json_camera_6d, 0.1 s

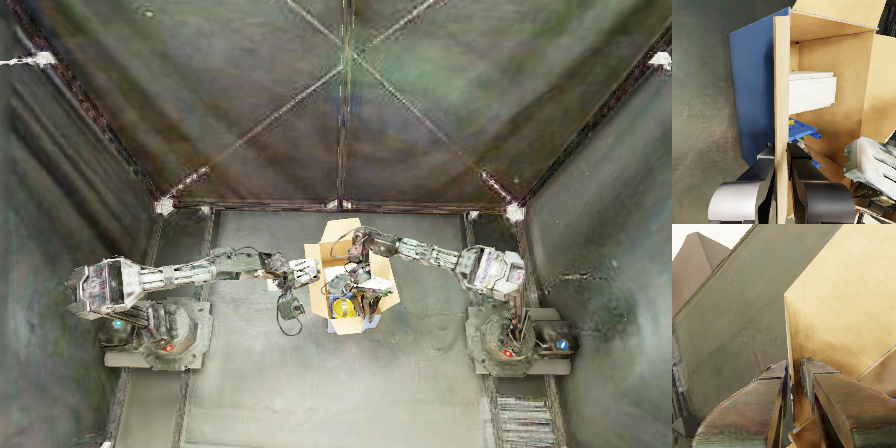R 82 242 1051, 7 98 18, -74 -7 67, 5. L -55 146 1102, 54 28 79, 83 -34 -45, 3. Camera 1239, 1 -44 -90
{"right": {"position": [0.082, 0.242, 1.051], "rotation": [-0.671, 0.185, -0.718, -0.738, -0.072, 0.671], "gripper": 0.005}, "left": {"position": [-0.055, 0.146, 1.102], "rotation": [-0.142, -0.899, 0.413, 0.827, -0.337, -0.450], "gripper": 0.003}}

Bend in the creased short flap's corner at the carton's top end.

{"right": {"position": [0.082, 0.242, 1.051], "rotation": [-0.671, 0.185, -0.718, -0.738, -0.072, 0.671], "gripper": 0.026}, "left": {"position": [-0.055, 0.146, 1.102], "rotation": [-0.142, -0.899, 0.413, 0.827, -0.338, -0.450], "gripper": 0.000}}
